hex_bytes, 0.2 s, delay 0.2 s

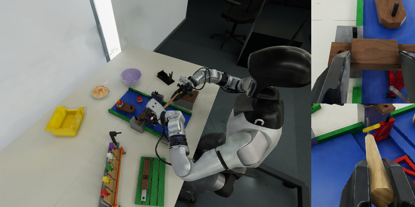R 90 581 518, -77 38 -51, -55 -1 83, 12. L -47 604 430, -75 49 43, 49 -1 87, 40. Camera 701, 0 77 64, 100 0 0

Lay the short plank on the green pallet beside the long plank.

800800800800800800FFF7F87FC7FF800800800FFF
